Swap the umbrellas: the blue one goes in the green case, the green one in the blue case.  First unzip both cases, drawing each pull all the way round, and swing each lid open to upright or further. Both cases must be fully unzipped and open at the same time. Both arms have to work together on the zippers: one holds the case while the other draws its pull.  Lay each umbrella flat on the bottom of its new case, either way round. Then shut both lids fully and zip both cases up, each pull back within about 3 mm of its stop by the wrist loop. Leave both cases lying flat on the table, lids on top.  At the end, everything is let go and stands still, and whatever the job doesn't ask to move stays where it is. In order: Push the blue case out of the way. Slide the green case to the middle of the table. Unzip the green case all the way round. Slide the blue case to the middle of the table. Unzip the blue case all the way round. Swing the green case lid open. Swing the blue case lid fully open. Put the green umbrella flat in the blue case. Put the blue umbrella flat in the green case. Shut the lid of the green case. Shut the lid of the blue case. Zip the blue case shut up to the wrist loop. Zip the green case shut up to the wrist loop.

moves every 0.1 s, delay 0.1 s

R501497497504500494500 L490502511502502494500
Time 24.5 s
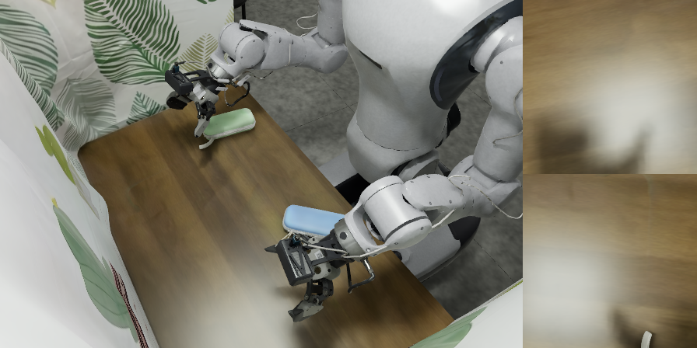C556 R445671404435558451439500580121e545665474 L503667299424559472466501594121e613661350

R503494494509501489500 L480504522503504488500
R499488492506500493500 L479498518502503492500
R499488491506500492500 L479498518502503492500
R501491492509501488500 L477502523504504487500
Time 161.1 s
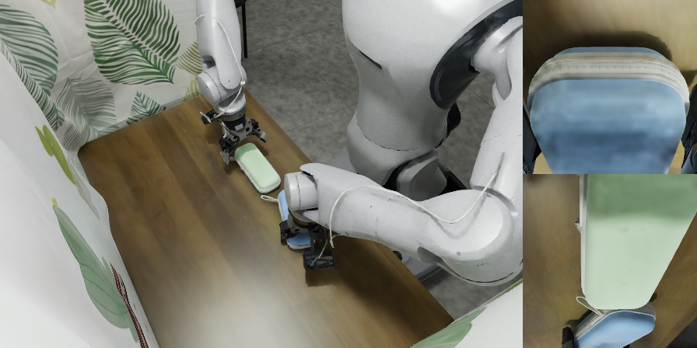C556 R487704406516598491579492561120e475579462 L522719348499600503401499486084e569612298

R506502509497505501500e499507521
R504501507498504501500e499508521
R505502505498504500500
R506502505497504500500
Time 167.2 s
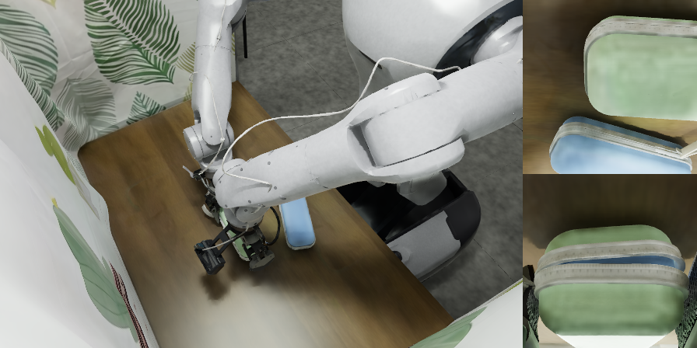C556 R479718363516594471588500548083e477609444 L489703335499600500446499584120e542583322

R501503497 L496500498500505499500
R501503497 L495500497500505499500
R502503496 L494501497501505500500
R502501497e502511503 L497501498
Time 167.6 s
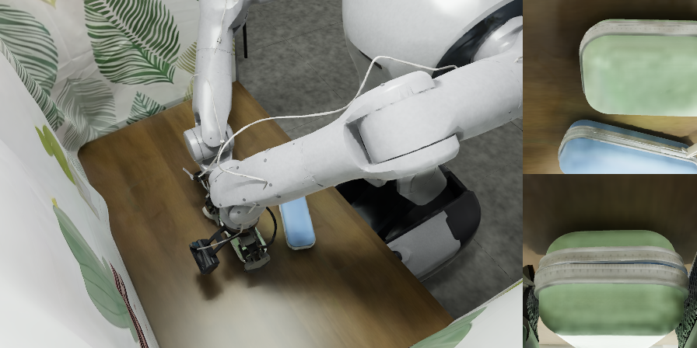C556 R479719362516594471588500548083e478612444 L487703335500600501452499587120e542584323

R502500498e501509504
hold
hold
hold
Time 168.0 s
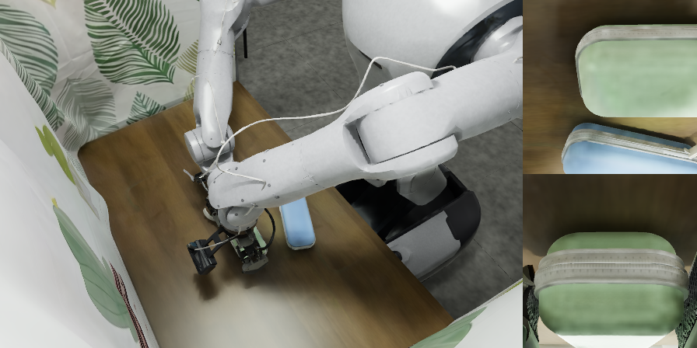C556 R479719361516594470588500548083e478614445 L487703334500600502453499588120e541585324

L487506504
L474512507
L475512508
L486521505
L492531504
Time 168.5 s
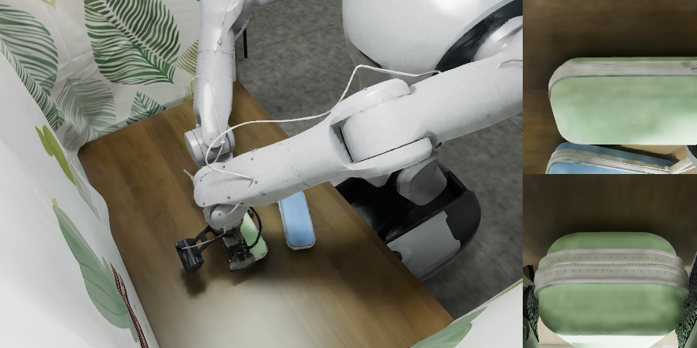C556 R479719361516594470588500548083e478614445 L478709336499600502453498588120e538595330

L498529505
L501522504
L502518502
L507511494
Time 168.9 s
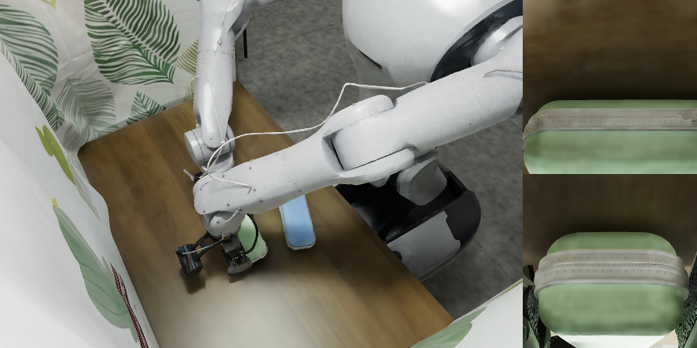C556 R479719361516594470588500548083e478614445 L478718337500600501453499588120e538604334

L510504487e506500483
L515501475e509496475
L518501470
R498500500 L516500473
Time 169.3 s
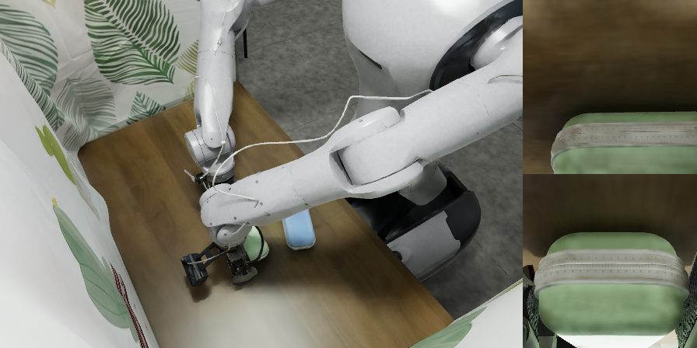C556 R480719361517594470588499548083e478614445 L481719332499600502453497588121e540604328

R497500500 L516500472
R497500501 L518501469
R498500501 L513501477
R498500500 L509500483
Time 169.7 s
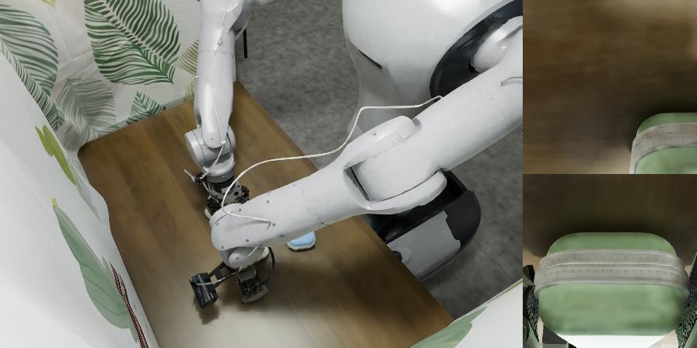C556 R480719361517594470588499548083e478614445 L487719321499600502453498588121e544601321

L507500486
L508499484e508500487
L509499486e508499488
L510500491
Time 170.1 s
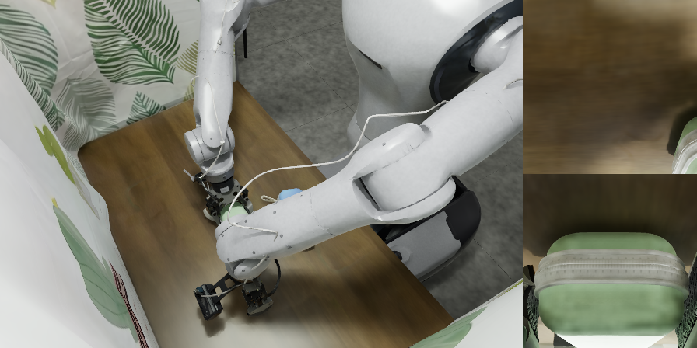C556 R479719361517594470588500548083e478614445 L490719315500600502453499588121e546601317

L511500493
L511499496
L512499498
L512498501
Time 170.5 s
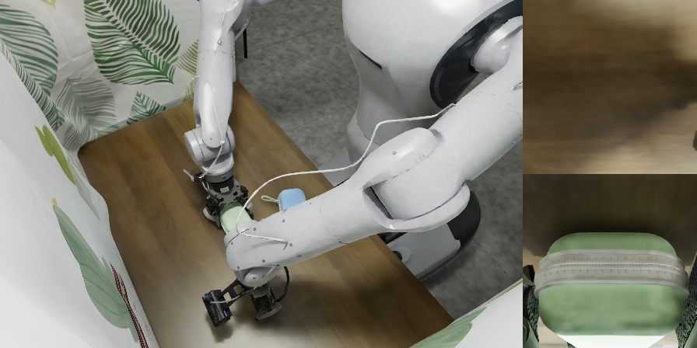C556 R479719361516594470588500548083e478614445 L495720313500600502453498588121e548599313

L513498504
L514498506
L516499508
L517499509e510495488
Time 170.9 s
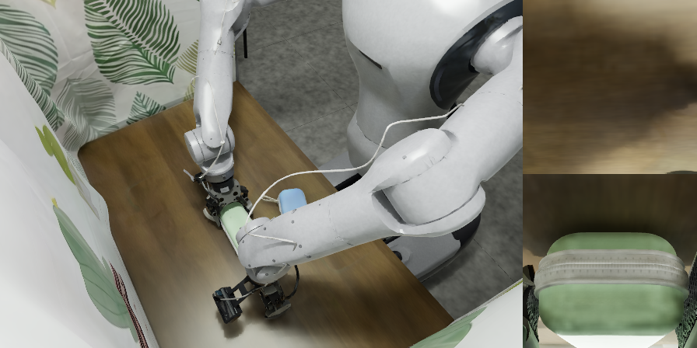C556 R479719361516594470588500548083e478614445 L500720314500600502453498588121e550596310

L518499510e511496488
L516499511
L515498510
L513498508
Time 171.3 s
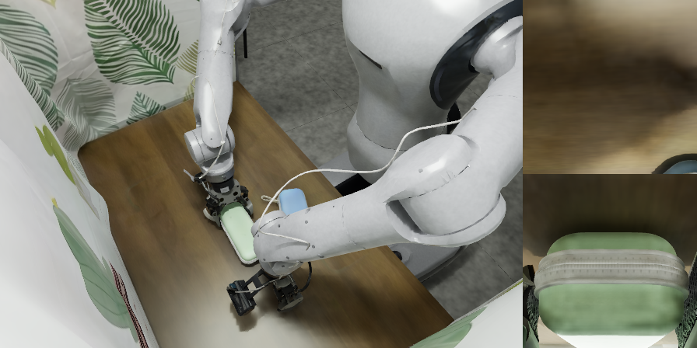C556 R479719361516594470588500548083e478614445 L508720319500600502453499588121e554594306

L511498508
L507498509
L505498510
L502498512
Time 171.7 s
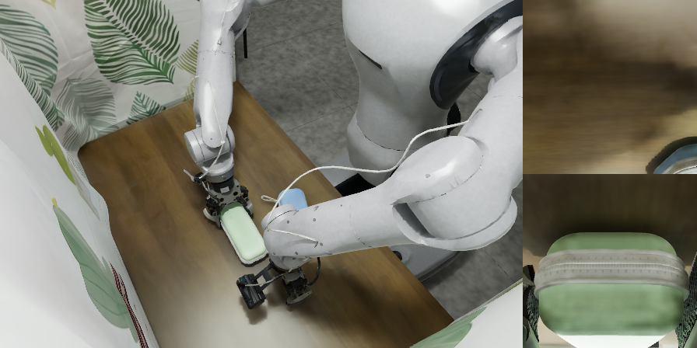C556 R479719361516594470588500548083e478614445 L512720322500600502453499588121e555593305

L501498513
L497498513e500504500
L495498513e499506501
L492499515
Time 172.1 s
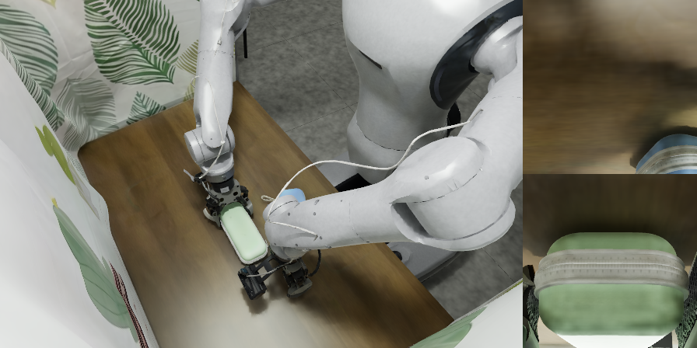C556 R479719361516594470588500548083e478614445 L512720326500600501453499588121e555594305

L490500516
L486500521
L483500524
L480499530
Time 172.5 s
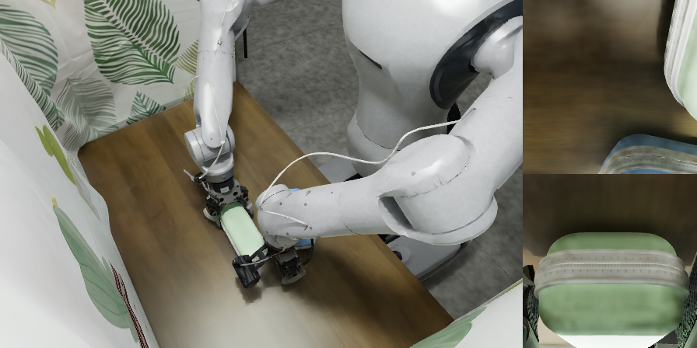C556 R479719361516594470588500548083e478614445 L508720333500600501453499588121e552596308

L479498533
L485498522
L497491508
L506484499
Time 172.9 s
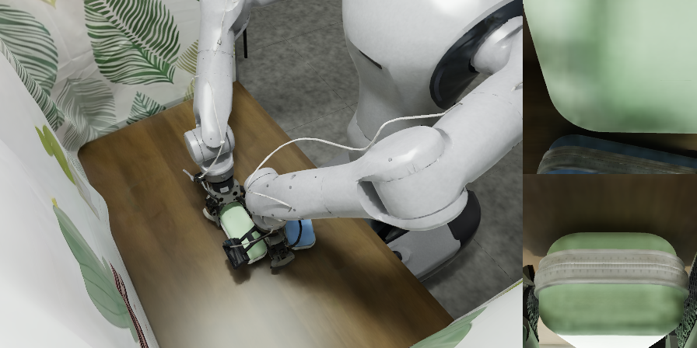C556 R479719361516594470588500548083e478614445 L503719343500600502453499588120e548597313

L504469497
L500458498
L489467493500494501500
L482482488500487501500
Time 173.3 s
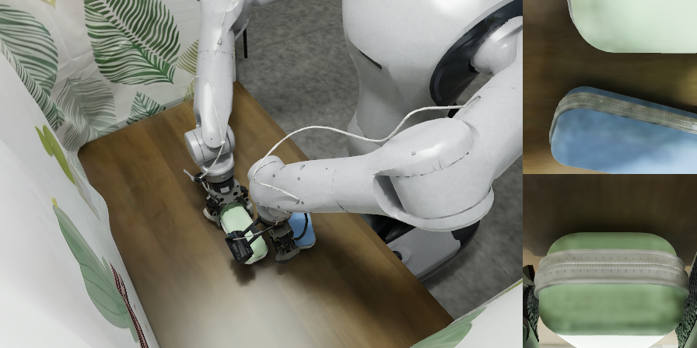C556 R479719361516594470588500548083e478614445 L505708342500600502452498587120e551590309

L487493490500491501500
L487498496501492501500
L485500498501490500500
L484500498500491500500
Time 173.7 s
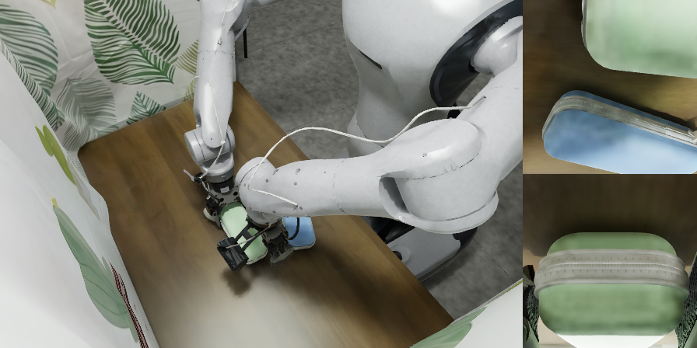C556 R479719361516594470588500548083e478614445 L499705339499600503439497579120e551590309

L491500500500495501500e493496508
L493500500500496501500e493494508
L492499498499496500500
L490499499500495500500
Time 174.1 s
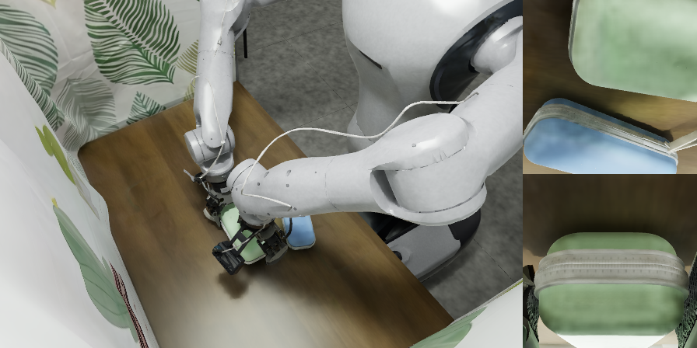C556 R479719361516594470588500548083e478614445 L495705339499600504433496574120e549590311

L492501500500495500500
L493501501500495500500
L494501501500496500500e493496509
L494501501500496500500e492493510
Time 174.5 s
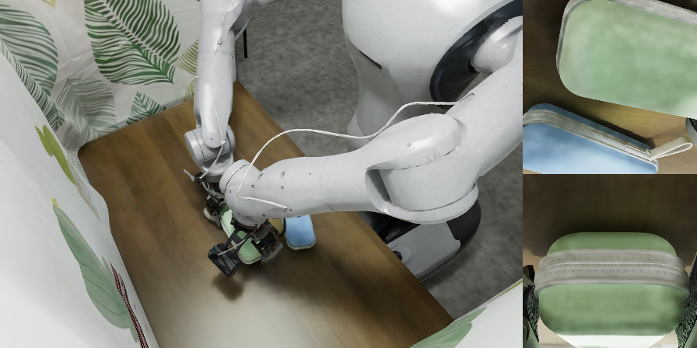C556 R479719361516594470588500548083e478614445 L492706340498600505427495568120e548592312

L495499497499475500500
L497498498500453499500
L502500502503447498500
L503500504503444498500
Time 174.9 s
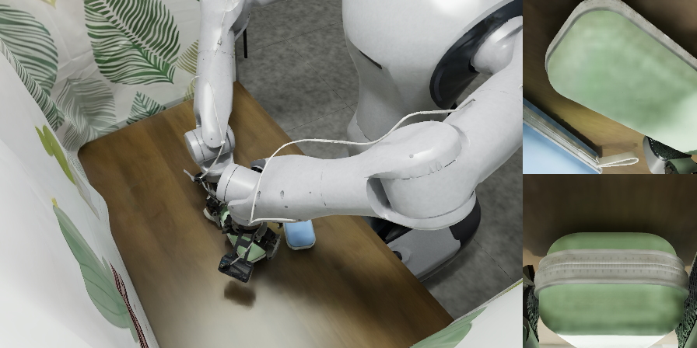C556 R479719361517594470588500548083e478614445 L490706339497600503405496532120e549595312

L503500502502440497500
L505500501501437496500
L506500500501460496500
L505500502501489497500e504508497
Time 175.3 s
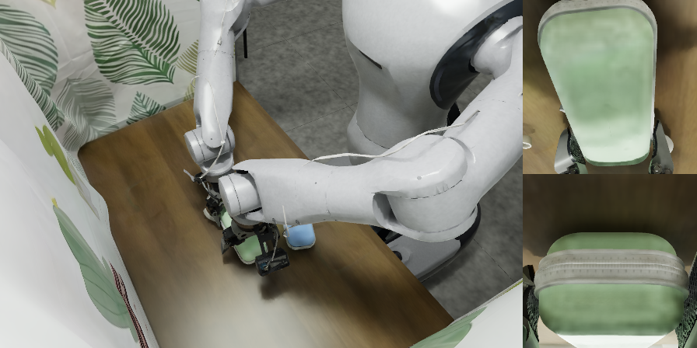C556 R479719361517594470588500548083e478614445 L489706340496600502409498458120e551599310

Le503506498
hold
hold
hold
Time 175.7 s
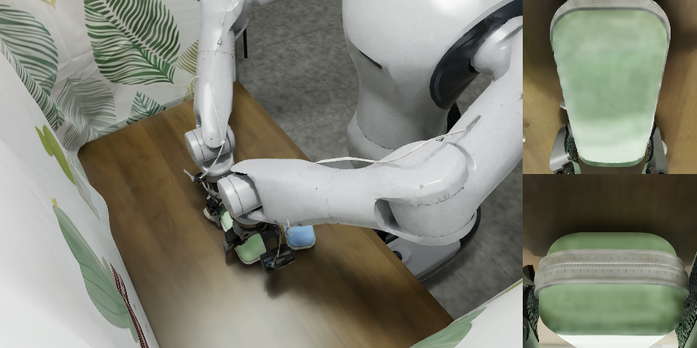C556 R479719361517594470588500548083e478614445 L490706340498600502412499453120e552601309

hold
L500514499500500500488
L500529499500500501488
L504532501500501500493
R500500500500500500539 L503524501e504525505
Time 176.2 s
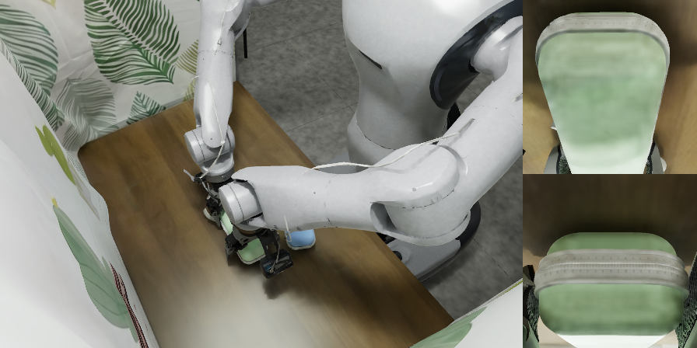C556 R479719361517594470588500548083e478614445 L490713339497600502412498453109e552605311

R500500500500500500539 L501519501e505523504
R500486501501500500530e498499509 L502511503502499499460
R500475501501500500510e495494513 L501504502501500499460
R499473498 L499500502500500500465
